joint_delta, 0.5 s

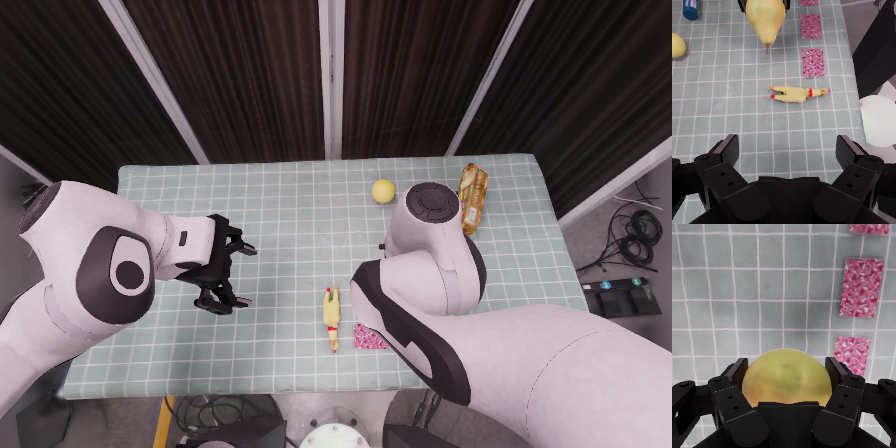R joints -3 -2 23 -147 2 144 56, 420 -102 137, 0 0 -100, -99 -12 0, 67. L joints -11 -30 15 -157 -28 125 62, 363 179 251, 4 -51 -86, -100 -5 -1, 85. Camera 193 8 889, 41 3 -91, 7 -100 0

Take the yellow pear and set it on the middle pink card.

R471448450450521505387460 L289645485516103651629500
